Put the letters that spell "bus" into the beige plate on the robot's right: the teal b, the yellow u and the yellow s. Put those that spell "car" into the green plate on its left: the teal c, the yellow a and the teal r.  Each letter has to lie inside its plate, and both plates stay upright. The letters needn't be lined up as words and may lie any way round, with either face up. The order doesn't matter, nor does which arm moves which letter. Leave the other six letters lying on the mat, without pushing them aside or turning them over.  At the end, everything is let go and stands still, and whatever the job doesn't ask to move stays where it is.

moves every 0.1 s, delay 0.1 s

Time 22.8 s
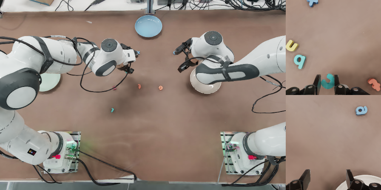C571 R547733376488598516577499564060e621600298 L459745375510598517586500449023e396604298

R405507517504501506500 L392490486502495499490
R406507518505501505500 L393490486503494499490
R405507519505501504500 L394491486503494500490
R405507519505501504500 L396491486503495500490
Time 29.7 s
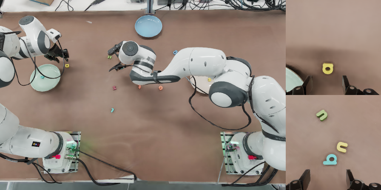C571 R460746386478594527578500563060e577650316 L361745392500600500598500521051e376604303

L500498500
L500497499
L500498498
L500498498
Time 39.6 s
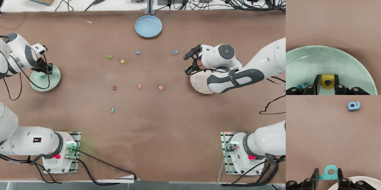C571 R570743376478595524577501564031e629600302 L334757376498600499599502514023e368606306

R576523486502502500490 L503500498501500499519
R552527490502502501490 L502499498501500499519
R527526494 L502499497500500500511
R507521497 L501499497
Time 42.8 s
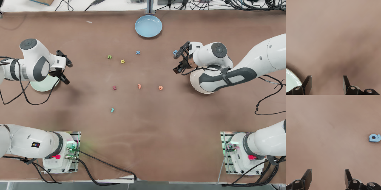C571 R538737381467590526563500578055e621605307 L379740352499600499562500421053e372593269

R407509530501490502500 L579491451501561499500
R406508530502490502500 L579491452501560500500
R405507531502491502500 L579491453501555500500
R404506531503491501500 L580491453501552499500
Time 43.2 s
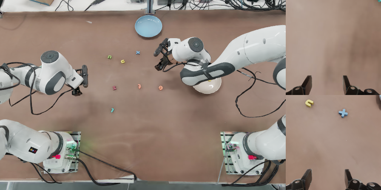C571 R509737386460589523554502584055e611616317 L405738337499600500504500400053e372593259

R404507532503492501500 L580493453500545499500
R403508533503492500500 L581494452499539499500
R409516534503494500500 L578504454498528499500
R413522535503496500500 L576512458498521499500
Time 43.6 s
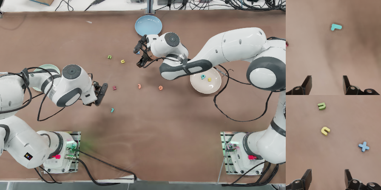C571 R477738392457588520547503588055e596633324 L430737321499600503459502409053e373593257

R435527531503497500500 L557521473497512499500
R454529527503499499500 L541530486497505499500
R475522521 L525527496496501499500
R489511516503500498500 L517521501496499500500
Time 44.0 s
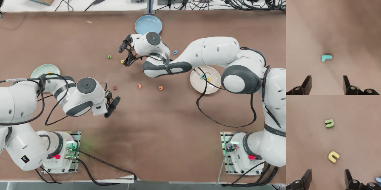C571 R464746396456587520546503589055e588647326 L440742315500600503452503412053e377593260

R496502512502499498500 L515513503496499500500
R500496508502499498500 L514506504497498499500
R501495505502499498500 L514504504
R501497502 L512503503
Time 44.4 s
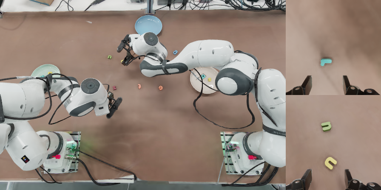C571 R463747399455587521546502589055e586652327 L441744315499600502452501412053e381593264

L510504502
L507505502
L504504502
L501502502
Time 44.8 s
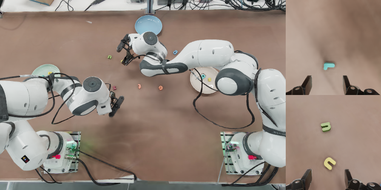C571 R463747399456587521545501589055e585652326 L443745316500600500454500411053e383593265

hold
L499499500
L499498499
L499498499
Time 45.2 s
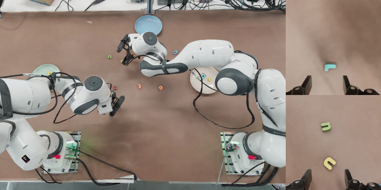C571 R463747399457587521545500589055e585652326 L444746316500600500453500412053e384593267

L498498499
L498498499
L498498499
L498498499
L498498499
R497505502 L498505497501502500500
R493511504499501499500 L499512496
R487520507 L499523494500504500500
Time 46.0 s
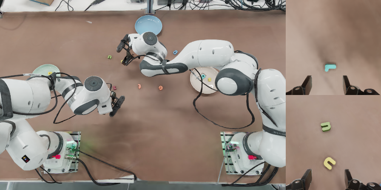C571 R463747399457588521545500589055e585654326 L444746316501600500453501412053e385593267

R481528511499500499500 L500534493500505501500
R479529511 L500536494499504501500
R479527511 L501535496499503502500
R483521510 L501528498499502502500
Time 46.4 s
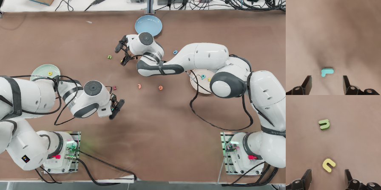C571 R460753401460589520547501588055e582661326 L444753314502600501450501414053e389594271

R487515508 L502521500
R490511507 L503516502
R491509505 L504513503
R492508504 L504512503
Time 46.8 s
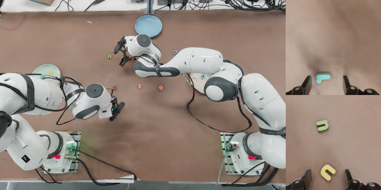C571 R457756402460589521547500588055e579668325 L443757313501600500448501414053e393596275

R492508503 L504513503
R493508502 L503511503
R494507501 L503510503
R494506500 L502509503
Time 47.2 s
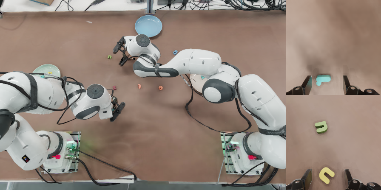C571 R457757403460589522547500588055e579671324 L444758313501600500448501414053e394596276

R495505500 L502508504
R495504499 L502508504
R496504499 L502508504
R496504499 L502507503
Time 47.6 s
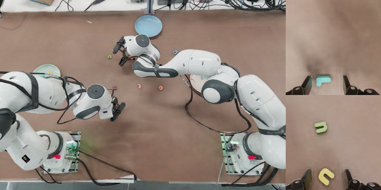C571 R456758403459589522546499589055e578672324 L444759313501600500449501414053e395597277

R496503498 L501506502
R497501499500500501460 L501503501500500501460
R498499499500500501460 L500500501500500500460
R499498499500500500460 L500497500500500500460
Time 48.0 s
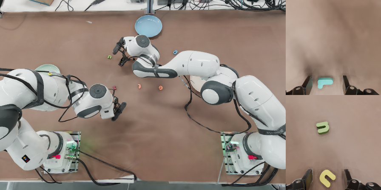C571 R455759403458589521545500589039e578674323 L444760314500600500449500414036e396598279

R500497500500500500462 L500496499500500500464
R504492499500500500474 L499490499500500500476
R508486497500500500474 L499484499500500500476
R518472492500500500474 L497469500500500500476
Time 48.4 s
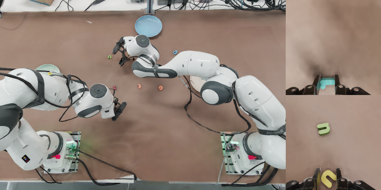C571 R455757403458588521545500589027e578671324 L445760314500600500449500414024e396597278

R528460487 L493455500
R540459482 L486449502
R550461477498501497490 L480449503
R545475477497502496490 L480461499
